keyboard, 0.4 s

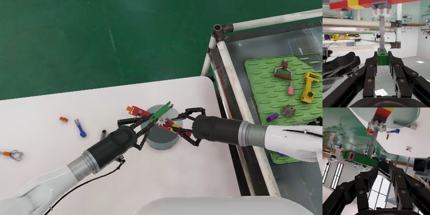R 38 791 287, -80 51 32, -20 26 -94, 20. L -27 802 307, 72 26 64, -66 -1 75, 18. Camera 1037, 0 92 40, 100 0 0

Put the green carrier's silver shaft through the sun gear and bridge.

L> f10 w1 x18
